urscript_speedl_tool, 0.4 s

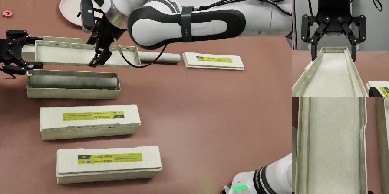R 42 690 581, -28 96 -5, -20 0 98, 80. L -98 692 552, 98 -1 18, 18 1 -98, 89. Camera 892, 27 80 53, 95 -32 0

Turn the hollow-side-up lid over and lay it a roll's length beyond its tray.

speedl(in_tool([0.000, 0.000, 0.000, 0.00, 0.00, 0.00]), a=5) # right
rq_move(141) # right
speedl(in_tool([-0.001, 0.000, -0.001, 0.00, 0.00, 0.00]), a=5) # left
rq_move(0) # left
